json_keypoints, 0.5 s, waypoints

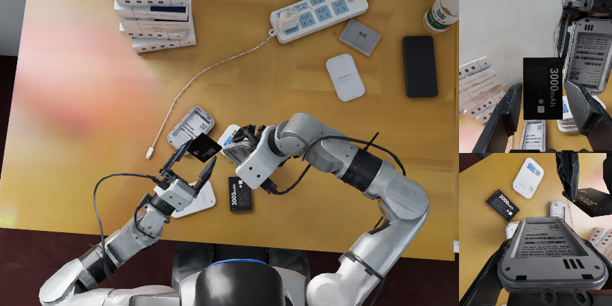R 270 -25 173, -1 49 -87, 66 66 36, 62. L 271 63 182, 78 -62 7, -58 -76 -31, 48. Camera 131 14 1115, 14 0 -99, -4 -100 0
{"right": {"points": [271.3, -83.2, 277.3, 242.8, -51.8, 157.7, 297.4, 2.3, 187.3]}, "left": {"points": [177.6, 138.0, 174.0, 251.7, 37.7, 171.6, 290.8, 89.1, 192.4]}}

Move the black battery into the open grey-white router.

{"right": {"points": [200.6, -181.2, 216.2, 171.3, -106.7, 121.1, 228.2, -84.4, 143.2]}, "left": {"points": [242.8, 145.5, 191.6, 301.9, 61.2, 124.2, 339.5, 100.0, 130.6]}}
